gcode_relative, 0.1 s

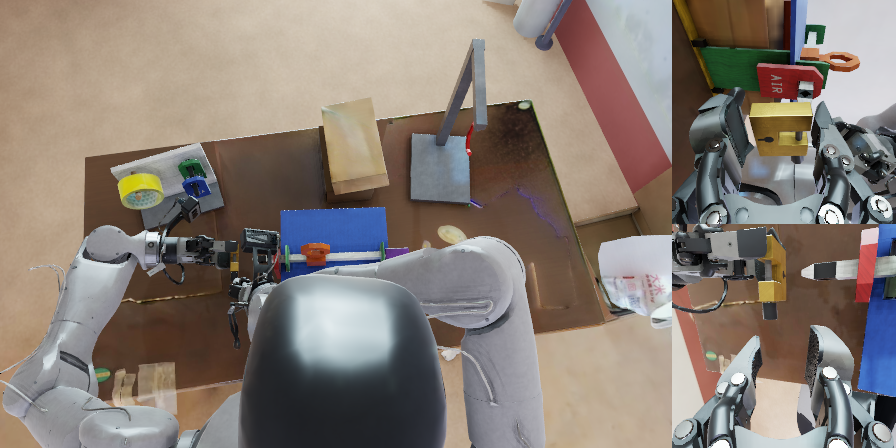R 314 184 207, 41 42 -81, 13 -90 -40, 39. L 397 238 152, 15 -97 -18, 1 -18 98, 53. Camera 74 -3 1224, 35 2 -93, 10 -99 1

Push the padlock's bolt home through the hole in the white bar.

T1 G91 G1 X-0.2 Y0.6 Z-2.2 A0.0 B0.2 C-0.1 S40.0
T2 G91 G1 X-0.7 Y-1.9 Z0.0 A-0.1 B0.0 C-0.2 S12.7
